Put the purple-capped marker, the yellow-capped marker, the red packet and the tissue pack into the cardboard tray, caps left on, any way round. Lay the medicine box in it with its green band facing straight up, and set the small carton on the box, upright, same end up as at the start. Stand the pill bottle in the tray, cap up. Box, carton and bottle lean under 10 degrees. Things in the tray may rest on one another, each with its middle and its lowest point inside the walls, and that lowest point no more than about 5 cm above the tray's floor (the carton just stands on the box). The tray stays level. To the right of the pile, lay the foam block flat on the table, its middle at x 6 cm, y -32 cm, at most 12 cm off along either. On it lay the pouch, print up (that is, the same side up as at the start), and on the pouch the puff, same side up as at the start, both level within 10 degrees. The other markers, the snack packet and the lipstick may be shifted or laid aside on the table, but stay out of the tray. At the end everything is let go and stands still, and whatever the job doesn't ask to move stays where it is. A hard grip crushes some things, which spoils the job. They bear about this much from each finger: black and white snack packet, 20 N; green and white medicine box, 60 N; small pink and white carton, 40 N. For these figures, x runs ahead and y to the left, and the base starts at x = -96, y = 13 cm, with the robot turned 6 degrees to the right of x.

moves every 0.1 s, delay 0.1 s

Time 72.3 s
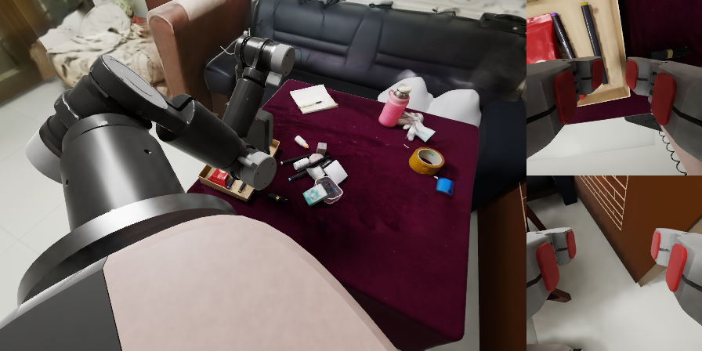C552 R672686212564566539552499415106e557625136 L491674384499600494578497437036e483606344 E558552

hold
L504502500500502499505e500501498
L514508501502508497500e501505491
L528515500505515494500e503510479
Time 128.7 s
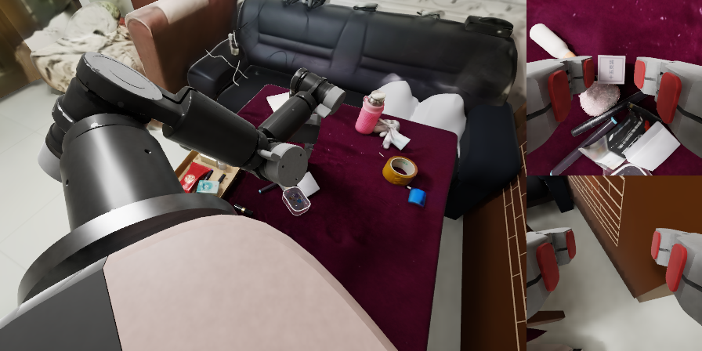C552 R668682213564566539552499415106e553622137 L529684417507596527597499476060e495593336 E558552

L500502500
L500502501
L500503501
L500502501
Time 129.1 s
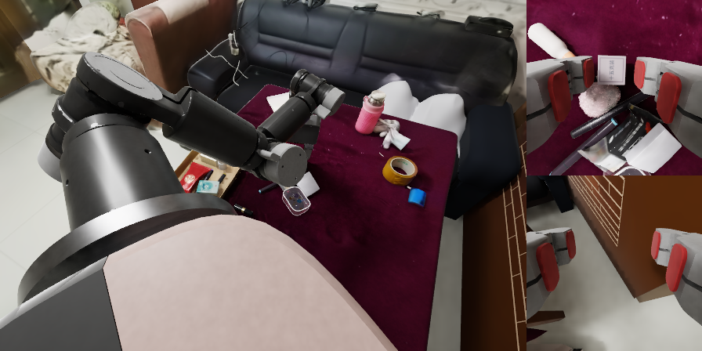C552 R668682213564566539552499415106e553622137 L529685417507596527597499477060e494594336 E558552

L500501500
hold
hold
hold
L500500500500500500477
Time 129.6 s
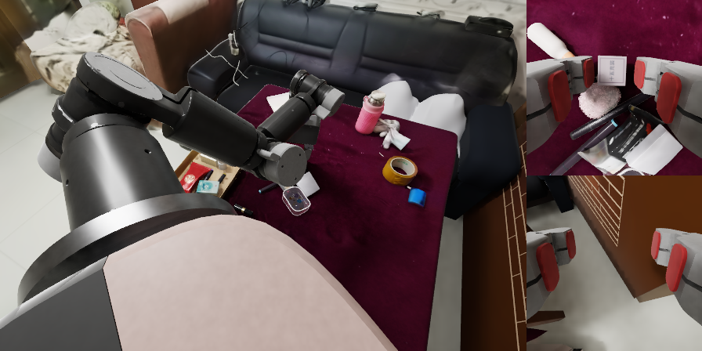C552 R668682213564566539552499415106e553622137 L529685417507596527597499477060e494594336 E558552

L500500500500500500477
hold
L500500500500500500511
hold
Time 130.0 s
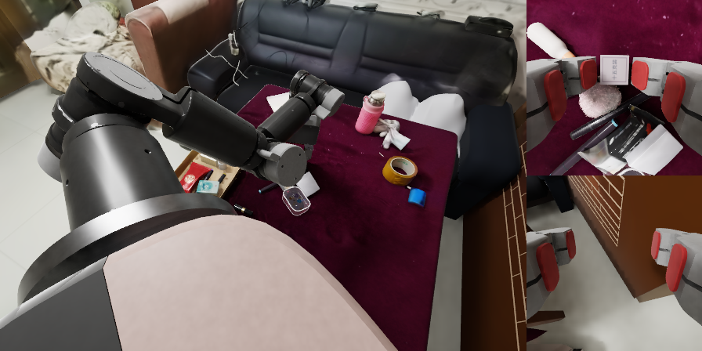C552 R668682213564566539552499415106e553622137 L529685417507596527597499477034e494594336 E558552

hold
hold
hold
hold
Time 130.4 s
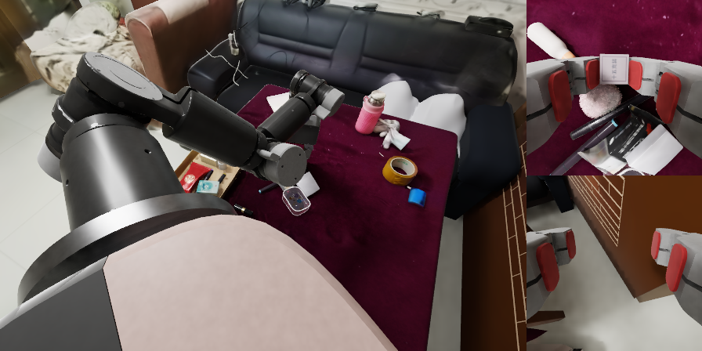C552 R668682213564566539552499415106e553622137 L529685417507596527597499477035e494594336 E558552

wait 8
L501497500
L501495500
L501488500
L500481500
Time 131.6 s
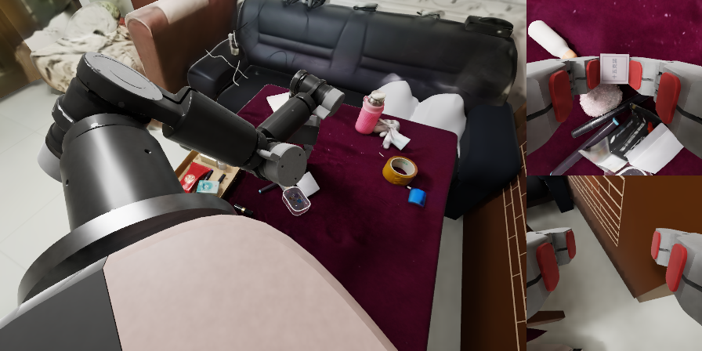C552 R668682213564566539552499415106e553622137 L528684417506596526597500477036e495593336 E558552

L491474501501500501500
L483469502
L481469502501500502500
L480469502
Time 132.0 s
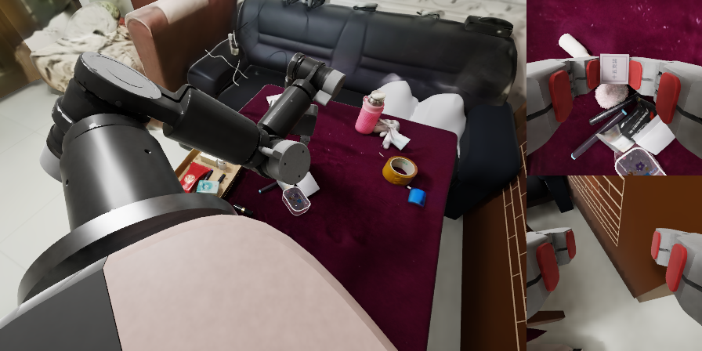C552 R668682213564566539552499415106e553622137 L521672418504596527597503477035e496591336 E558552

L479468502501500502500
L480468503
L490482502
L498494501
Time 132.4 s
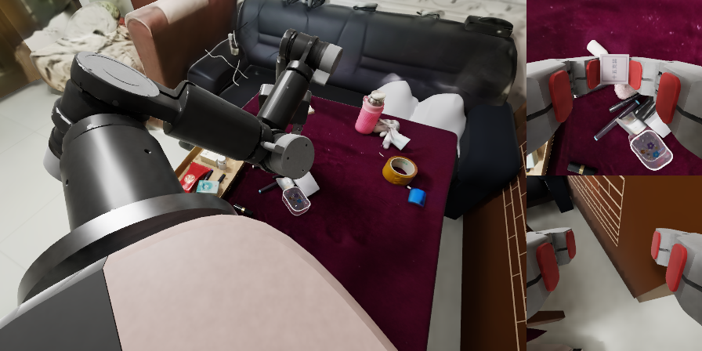C552 R668682213564566539552499415106e553622137 L514660418502596528597504477035e498589337 E558552

hold
hold
L492504500e498503500
L471513500497499501500e490509505
L446523500494498501500e480515513
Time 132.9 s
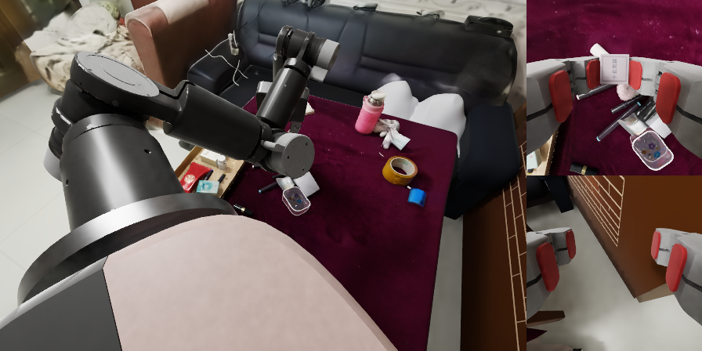C552 R668682212564566539552499415106e553622137 L510662418502596527597504476035e495591339 E558552

L427524502495498499500e472520516
L413520503497498499500e465523517
L408511504500498499500e461521517
L411501507503499499500e461517516
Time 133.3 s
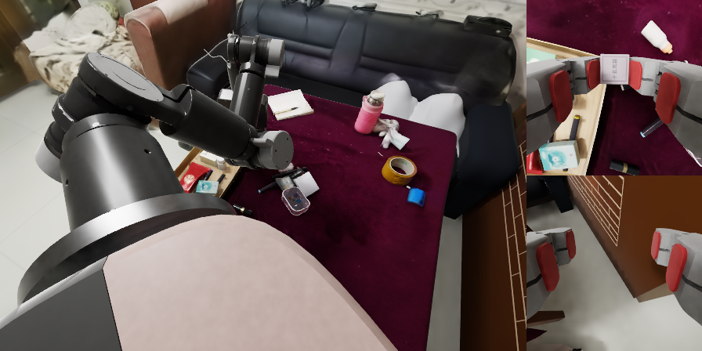C552 R668682213564566539552499415106e553622137 L475671419503598522597502477035e483598345 E558552

L422492508505499500500e464513514
L440489507506500501500e471509510
L465492504504501501500e483505505
L486496501e493502502
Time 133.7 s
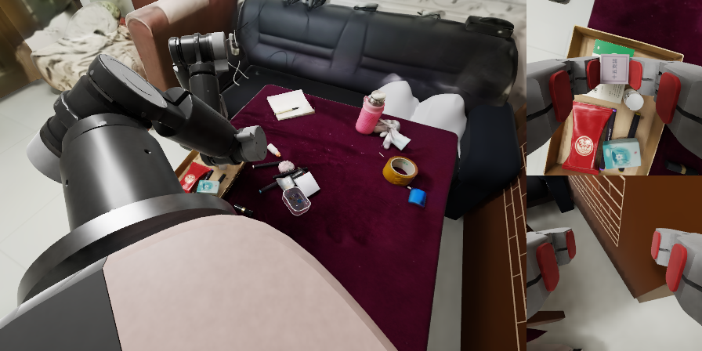C552 R668682213564566539552499415106e553622137 L450667421503596528597504477035e471603349 E558552

L498499501
hold
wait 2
L500503501e500501498
L500511501e500504495
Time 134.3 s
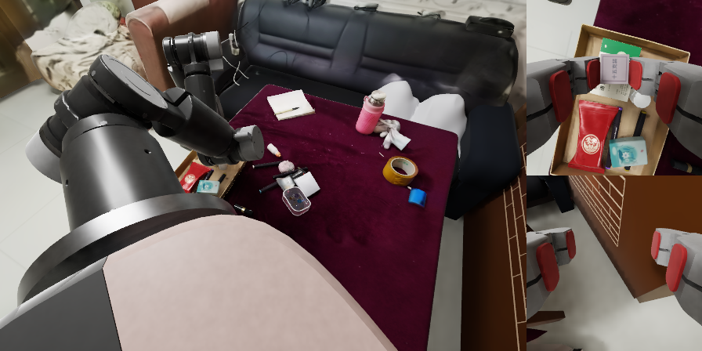C552 R668682213564566539552499415106e553622137 L449667422503596529597504477035e470603349 E558552

L500513501e500505493
L501506500e500503496
hold
hold
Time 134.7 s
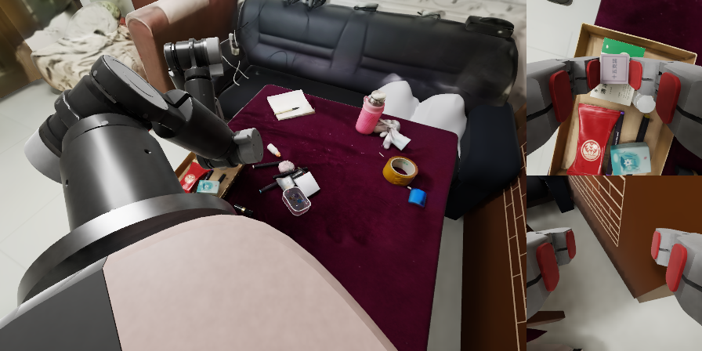C552 R668682213564566539552499415106e553622137 L449670422503596529597504477035e470604348 E558552

hold
hold
L500500500500500500531
L500500500500500500531
L500500500500500500510
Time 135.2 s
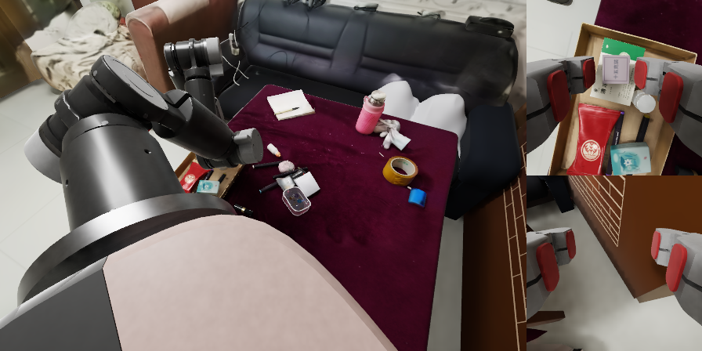C552 R668682213564566539552499415106e553622137 L449670422503596529597504477066e470604348 E558552

hold
L501496500500500500505
L501494500
L501487501
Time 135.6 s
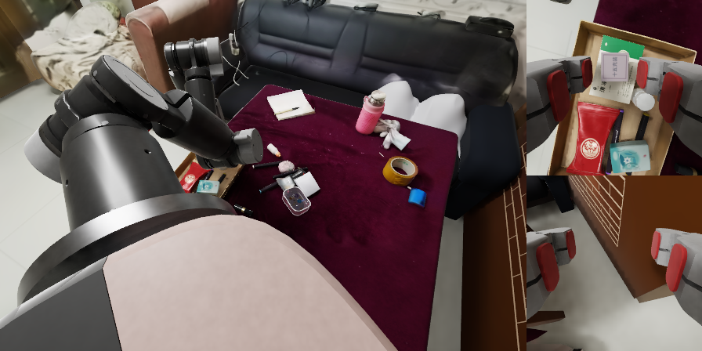C552 R668682213564566539552499415106e553622137 L449670421503596528597504477065e470604349 E558552

L500481501
L509474498502507503500
L518469494503515506500
L521469493503517506500
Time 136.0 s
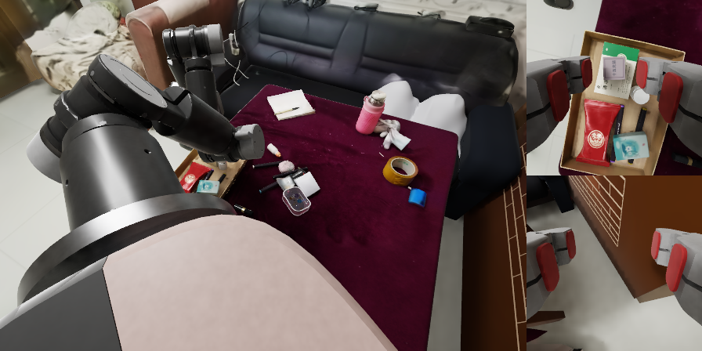C552 R668682213564566539552499415106e553622137 L452659420501595530594509467065e471601351 E558552

L521469493502517506500
L521470493502517506500
L521469494503517506500
L512482497502509504500
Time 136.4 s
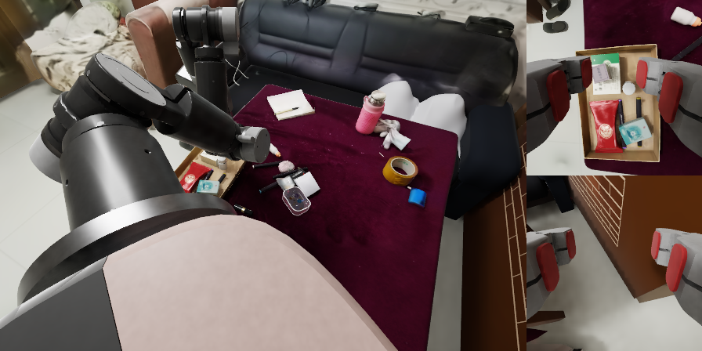C552 R668682213564566539552499415106e553622137 L461646417500595532581519444065e474599353 E558552

L504495500
hold
hold
hold
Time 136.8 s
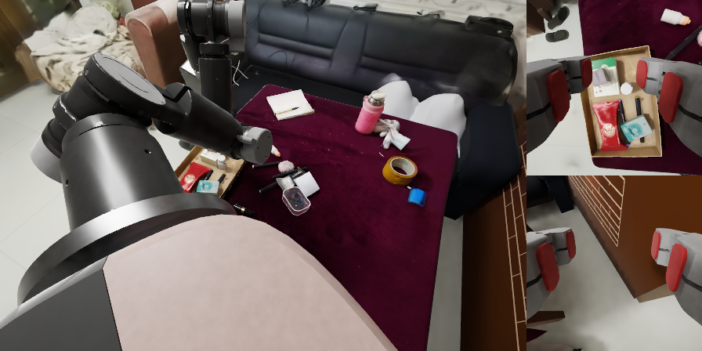C552 R668682213564566539552499415106e553622137 L462645416500594533580520443065e476598353 E558552

hold
L503501500e501501499
L510506500499501502500e503503495
L520512500498503505500e506506490
L531518498498505507500e508508485
L543524494498506508500e511511479
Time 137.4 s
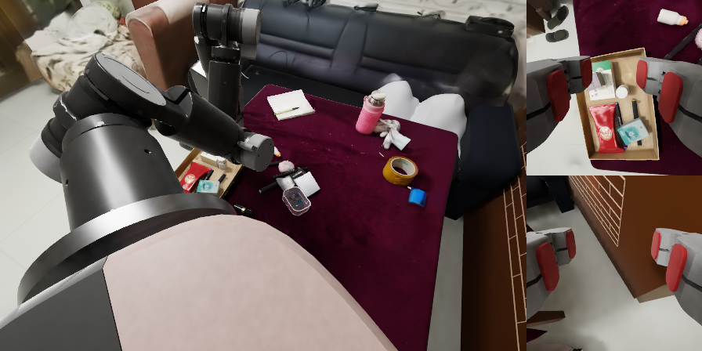C552 R668682213564566539552499415106e553622137 L470649417496595532577524441065e478600349 E558552

L554529488499507507500e512511475
L564532481500509507500e513511471
L571533473501510506500e513510469
L576533464501510503500e513508468
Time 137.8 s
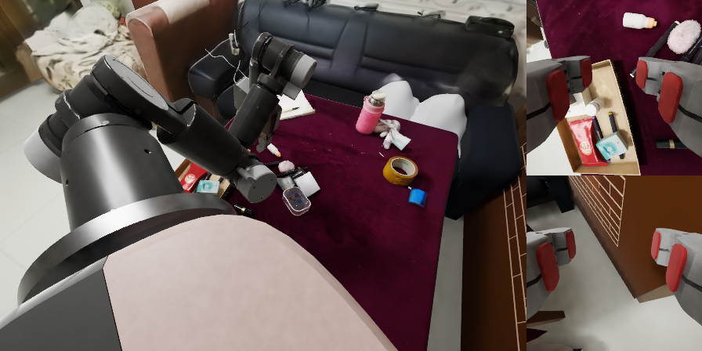C552 R668682213564566539552499415106e553622137 L497662410490594533568531433065e483604338 E558552

L576531456501510501500e512506468
L573526452502510499500e511505468
L567521451502510498500e509503470
L555516455501508497500e507501476
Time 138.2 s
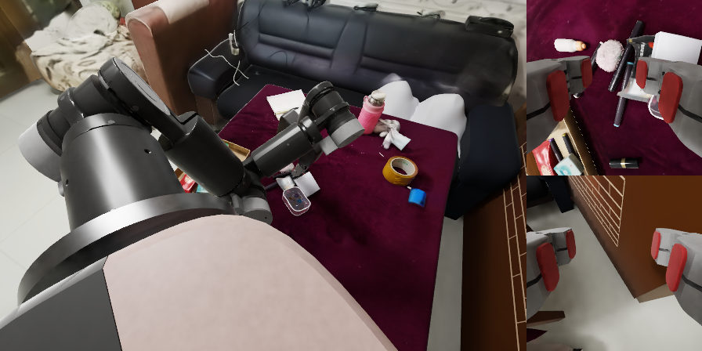C552 R668682213564566539552499415106e553622137 L528673391496593537558532425065e488606326 E558552

L541511463501506497500e505501482
L523506477501503498500e503500489
L509502491e502499496
hold
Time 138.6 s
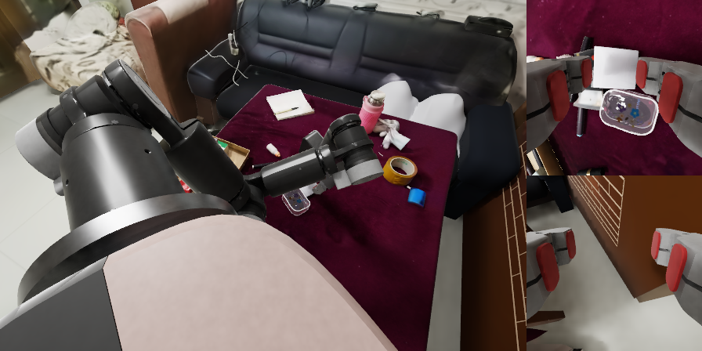C552 R668682213564566539552499415106e553622137 L540676381501592538555531423065e489607320 E558552

hold
hold
hold
L499503501499500500524
L499505502499501500524
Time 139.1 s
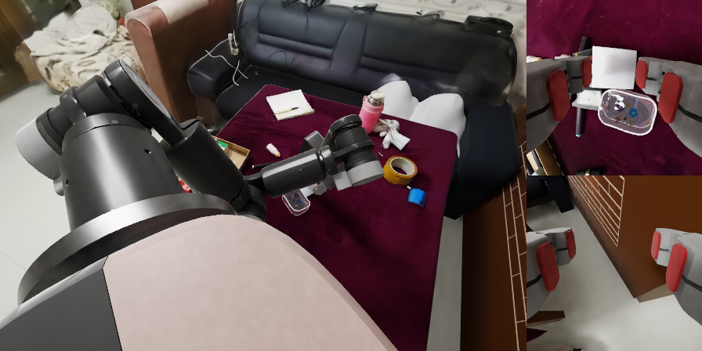C552 R668682213564566539552499415106e553622137 L540676381501593538555531423078e489607320 E558552

L499505501500501500507
L499505501e494503510
L498505501e494503513
L498504503
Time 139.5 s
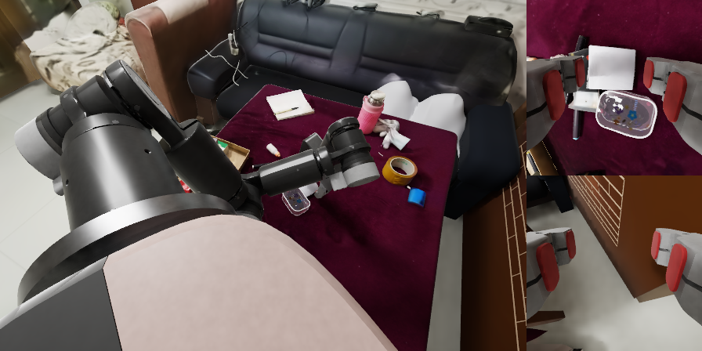C552 R668682213564566539552499415106e553622137 L540678381502593538555531422086e487608322 E558552

L499504502
L500503502
L500502502
L500502501
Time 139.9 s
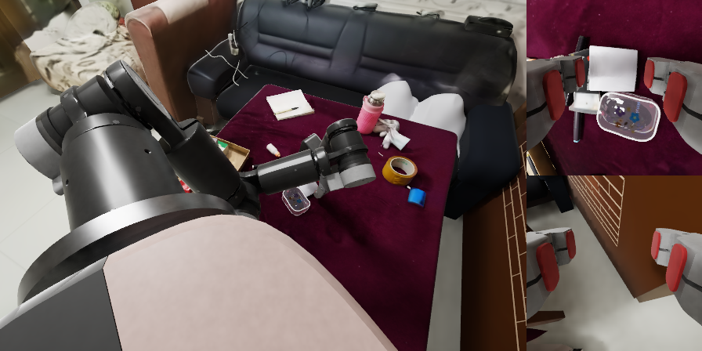C552 R668682213564566539552499415106e553622137 L539679382502593538554531422086e486608324 E558552

L500503501e497500509
L500502502e497500511
L499501503
L499502502
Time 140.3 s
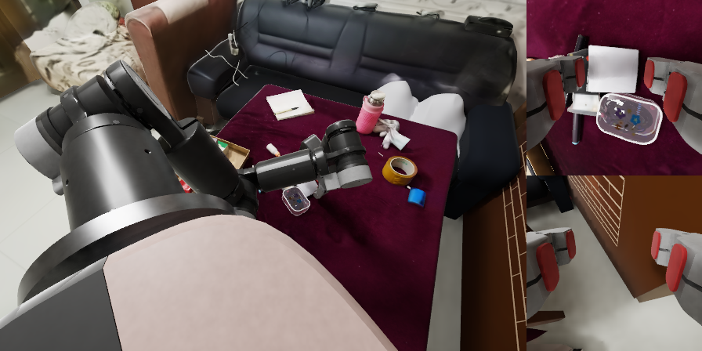C552 R668682213564566539552499415106e553622137 L539681383502593538555531422086e485609326 E558552

L500502501
L500502501
L500502501
L500502501
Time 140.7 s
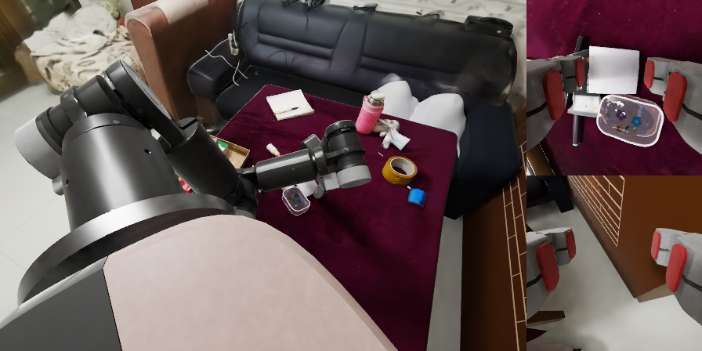C552 R668682213564566539552499415106e553622137 L540681383502593538554531422086e485609326 E558552

L500502502
L500502502
L500502501
hold
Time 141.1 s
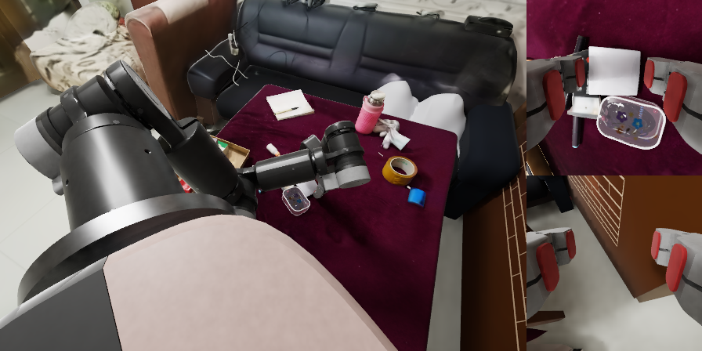C552 R668682213564566539552499415106e553622137 L540682384502593538554531422086e485609327 E558552

Le499499505
Le499499505
hold
hold
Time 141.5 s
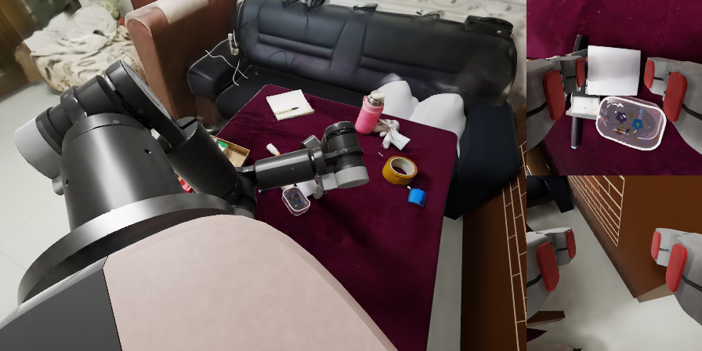C552 R668682213564566539552499415106e553622137 L539682384502593538555531422086e484609327 E558552

hold
L500501500
L500502500
L499502500
L500502500
L500502500
L500502500500501501500
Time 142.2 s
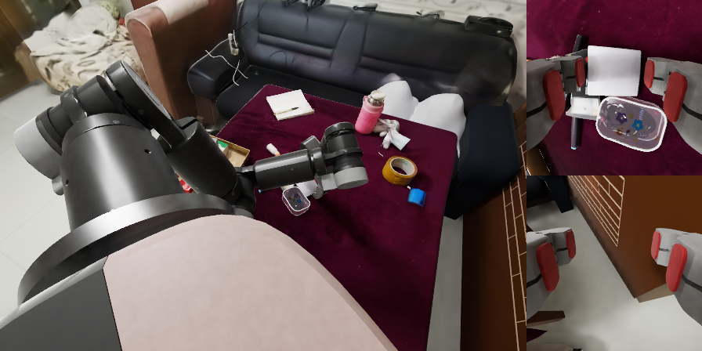C552 R668682213564566539552499415106e553622137 L539683384502593538555531422086e484609328 E558552

L500502500
L500502500
hold
L500502500
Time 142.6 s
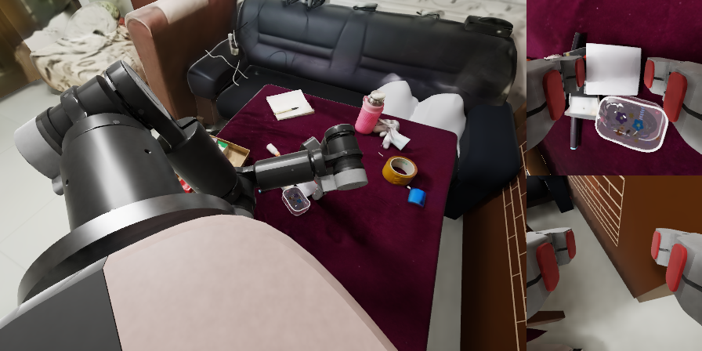C552 R668682213564566539552499415106e553622137 L539684384501593537554531422086e484609328 E558552

L500502500
L500502500
L500502500
L500502500
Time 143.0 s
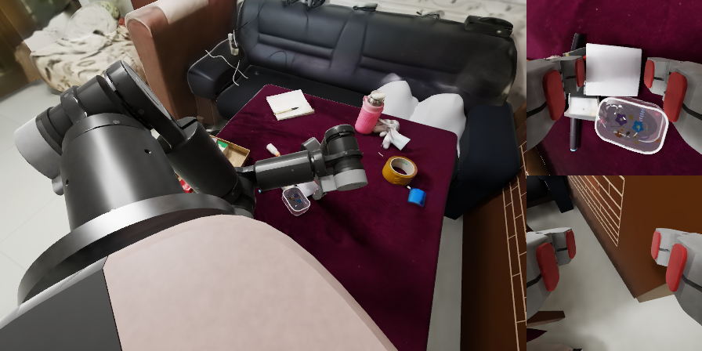C552 R668682213564566539552499415106e553622137 L539685384501593538554531422086e484609328 E558552

L500502500
L500502500
L500502500
L500500500
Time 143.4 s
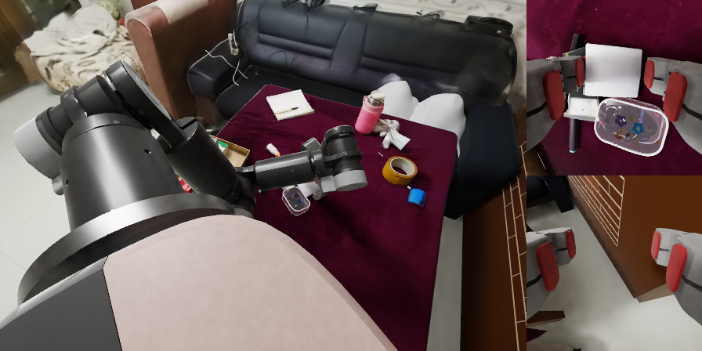C552 R668682213564566539552499415106e553622137 L540685384501593538554531422086e484609328 E558552

L500500500
hold
hold
L500500500500500500470
L500500500500500500470
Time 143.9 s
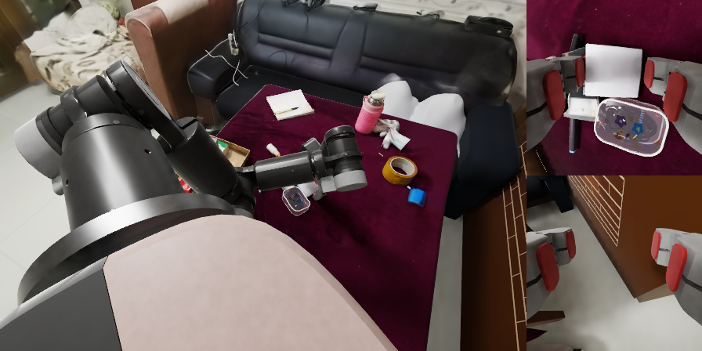C552 R668682213564566539552499415106e553622137 L540685384501593538554531421071e484609328 E558552

L500500500500500500493
L500500500500500500507
L500500500500500500509
L500499500500500500507
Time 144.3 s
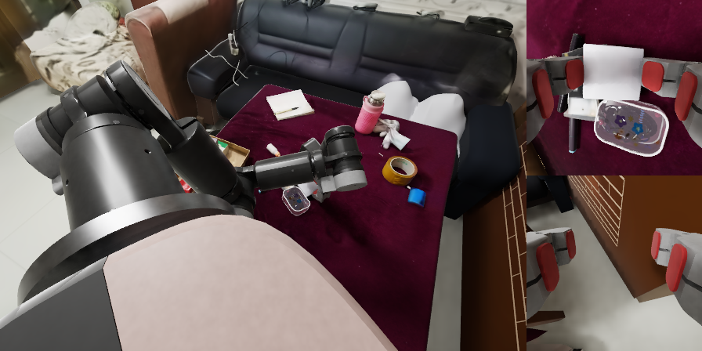C552 R668682213564566539552499415106e553622137 L540685384501593538554531422056e484609328 E558552

L500497500500500500506
L500495500500500500505
L500487500500500500505
L500481500500500500505
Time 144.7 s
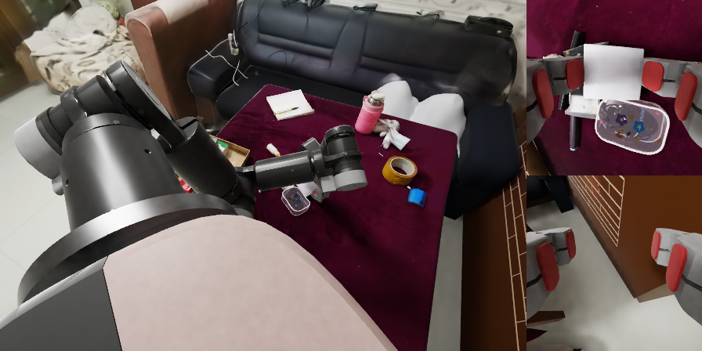C552 R668682213564566539552499415106e553622137 L538683384500593537554531422056e484609328 E558552

L506478494494502495505
L510476489487504491506
L506486494491502494506
L502495500498500498505
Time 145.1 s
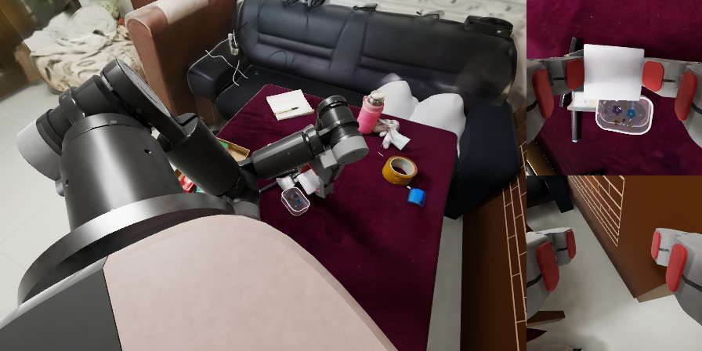C552 R668682213564566539552499415106e553622137 L541674381510596527553518417056e485607330 E558552

L501499500500500500505
L500500500500500500506
L500500500500500500506
L500500500500500500505
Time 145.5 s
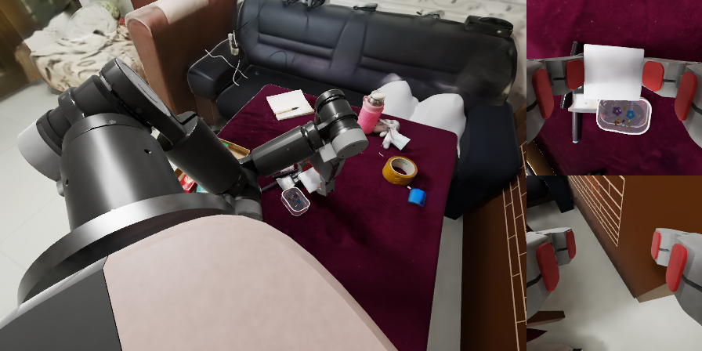C552 R668682213564566539552499415106e553622137 L542675381509596527553518417056e487606328 E558552

L513507483498501498505e504500489
L541521445492503494505e513498466
L560528413487505492505e519493450
L548520424488504494506e516491458
L520508464494502498506e507495482
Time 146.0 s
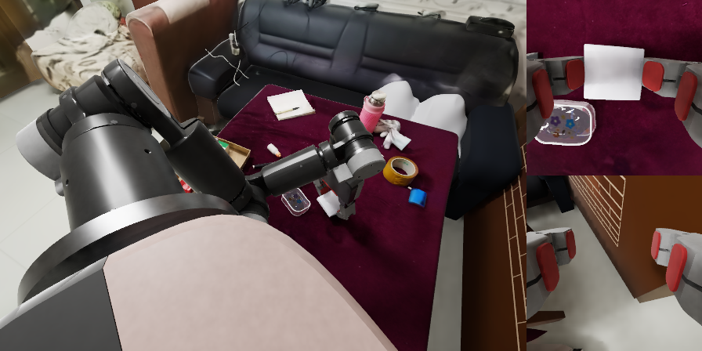C552 R668682212564566539552499415106e553622137 L562683354520597512549501413056e490606318 E558552

L504501493499500499505
L500500500500500500505
L500500500500500500506
L500500500500500500506
